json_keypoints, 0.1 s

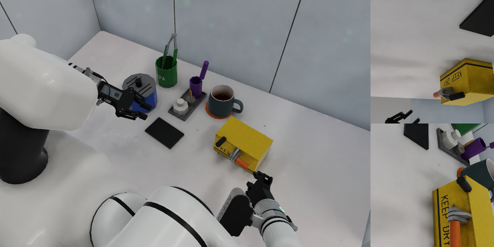R 316 -273 128, 68 39 -62, 70 -10 71, 25. L 318 57 199, 24 -88 -41, 97 26 0, 27. Camera -61 -293 835, 51 30 -81, 51 -86 0
{"right": {"points": [234.1, -319.2, 202.4, 300.2, -270.4, 112.0, 331.9, -274.8, 144.3]}, "left": {"points": [289.3, 162.5, 248.1, 340.4, 62.7, 199.3, 295.0, 50.6, 199.1]}}

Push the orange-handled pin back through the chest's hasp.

{"done": true}
